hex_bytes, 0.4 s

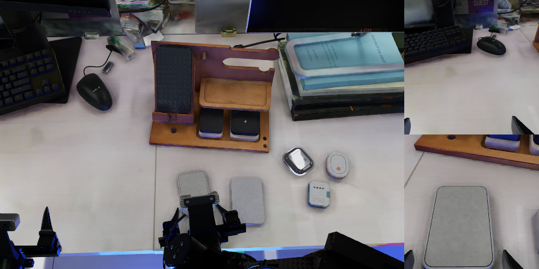R -4 835 288, -15 51 85, 99 0 17, 77. L -325 731 244, -3 25 97, 100 5 2, 88. Camera 854, 1 87 49, 100 -1 0

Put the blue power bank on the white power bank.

9808F88707A080A8420F0800800800800800800000
